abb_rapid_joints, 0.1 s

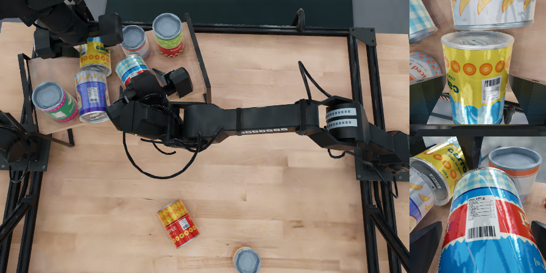R joints 0 137 116 -18 49 32, 135 145 181, 76 51 -41, 55 -84 -2, 78. L joints 50 86 75 -70 4 -51, 208 254 179, 7 -14 -99, -16 98 -15, 79. Camera -154 -8 846, 24 0 -97, 3 -100 0
T_ROB_R: MoveAbsJ [-0.3,137.1,116.1,-17.9,49.1,32.3], vmax, fine, tool0;
T_ROB_R: g_MoveTo 78.1;
T_ROB_L: MoveAbsJ [49.8,86.2,74.6,-69.6,3.9,-51.4], vmax, fine, tool0;
T_ROB_L: g_MoveTo 78.9;

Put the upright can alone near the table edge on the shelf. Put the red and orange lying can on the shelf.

T_ROB_R: MoveAbsJ [-0.3,137.0,115.8,-17.5,49.1,32.3], vmax, fine, tool0;
T_ROB_R: g_MoveTo 79.8;
T_ROB_L: MoveAbsJ [49.6,86.1,74.5,-69.6,3.7,-51.4], vmax, fine, tool0;
T_ROB_L: g_MoveTo 79.5;
